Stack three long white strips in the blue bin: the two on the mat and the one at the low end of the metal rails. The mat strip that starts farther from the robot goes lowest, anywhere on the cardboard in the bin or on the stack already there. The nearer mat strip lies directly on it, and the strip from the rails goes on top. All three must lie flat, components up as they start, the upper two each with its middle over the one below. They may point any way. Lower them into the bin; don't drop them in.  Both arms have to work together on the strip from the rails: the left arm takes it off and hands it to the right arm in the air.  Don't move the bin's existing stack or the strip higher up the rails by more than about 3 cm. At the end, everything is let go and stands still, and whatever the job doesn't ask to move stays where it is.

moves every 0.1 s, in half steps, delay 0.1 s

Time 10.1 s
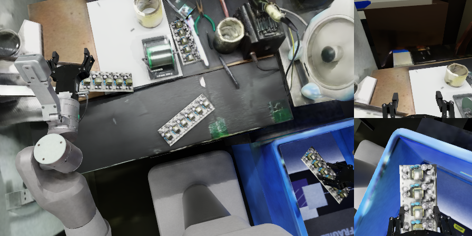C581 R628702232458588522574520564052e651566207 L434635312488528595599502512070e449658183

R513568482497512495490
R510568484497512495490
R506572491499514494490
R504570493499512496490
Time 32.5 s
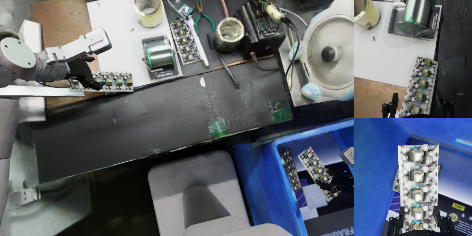C581 R636720224472595515583516553052e653578211 L443660307530591527541514410070e412603212

R501574488497512495490 L508512502487520511500e523462541
R500572490497510495490 L510510502487520511500e523450541
R499572494499508494490 L501508502488520514500
R498574493499510494490 L502510500486520513500
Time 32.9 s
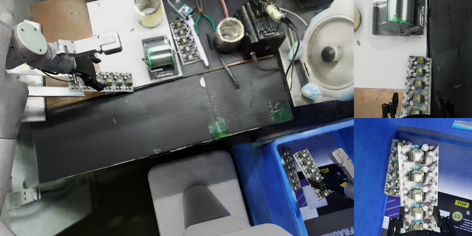C581 R637734223479596517589512544052e651592221 L445663306526595514526507404070e417597220

R496572491497510495490 L504510501487520511500
R496572491499508496490e480574507 L499502504494510509500
R497574495501508496490e478574499 L497498503499502506500
R499574487499510496490 Le507476506
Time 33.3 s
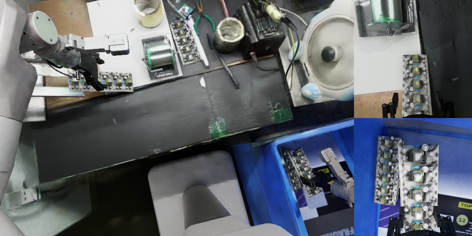C581 R638750224485597519593507536052e645608226 L445665306522598505516502401070e422589226

R497574487497508495490 Le509472506
R492572498501508496490 L495496503
R492566498501508496490
R493544496
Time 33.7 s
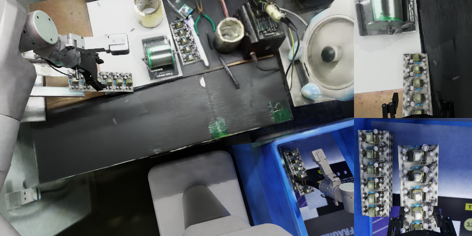C581 R638764222490598520596504529052e640621225 L445664306521598505516502401070e423586226

R495536497500502498490 Le507476504
R500536500501504496490 Le509472504
R494534499 L492498500
R494528499500504500490 L500498500
